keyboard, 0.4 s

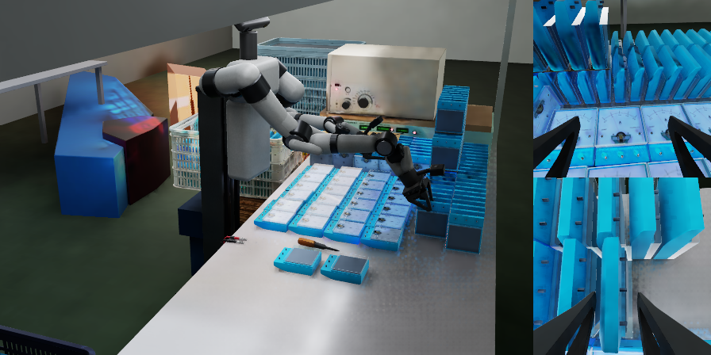R 514 730 1747, 60 79 -14, -36 11 -93, 42. L 447 669 2092, 85 36 -37, -40 0 -92, 89. Base. Camera 835, 0 34 94, 100 0 0

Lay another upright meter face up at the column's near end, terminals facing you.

R> d1 f1 w1 x1
